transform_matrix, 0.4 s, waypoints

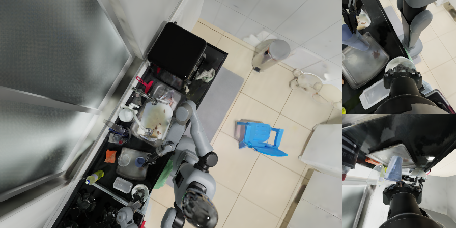R 349 111 255, 32 89 -32, -94 27 -19, 5. L 246 309 189, -11 -24 -97, -90 43 0, 35. Camera 310 -274 1572, 4 -7 -100, -87 -50 0
right matrix: 0.088 -0.945 0.316 0.349 -0.360 0.266 0.894 0.111 -0.929 -0.192 -0.317 0.255; gripper: 0.005
left matrix: -0.414 -0.904 -0.108 0.246 -0.872 0.428 -0.237 0.309 0.260 -0.004 -0.966 0.189; gripper: 0.035

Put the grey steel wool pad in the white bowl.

right matrix: 0.088 -0.945 0.316 0.351 -0.358 0.266 0.895 0.113 -0.930 -0.192 -0.314 0.239; gripper: 0.000
left matrix: -0.410 -0.905 -0.112 0.246 -0.874 0.425 -0.235 0.310 0.261 0.001 -0.965 0.172; gripper: 0.000
